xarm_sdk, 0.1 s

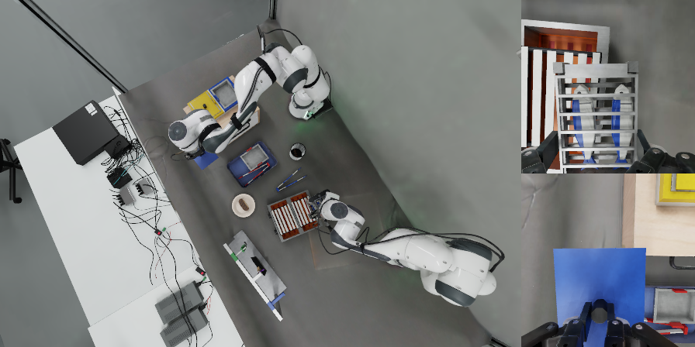R 665 -464 322, -4 -3 -100, -99 -16 4, 18. L 271 87 122, 0 -3 -100, -100 4 0, 78. Camera 563 -58 1479, -8 -15 -99, -86 50 0
right.set_servo_cartesian([664.9, -464.1, 322.3, 177.6, -1.1, -80.6])
right.set_gripper_position(181)
left.set_servo_cartesian([271.4, 87.0, 122.4, 179.9, -1.5, -92.2])
left.set_gripper_position(794)

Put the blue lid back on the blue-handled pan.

right.set_servo_cartesian([612.0, -500.1, 334.5, 175.1, 0.3, -80.6])
right.set_gripper_position(0)
left.set_servo_cartesian([316.1, 73.2, 106.9, 179.6, -0.8, -96.6])
left.set_gripper_position(392)
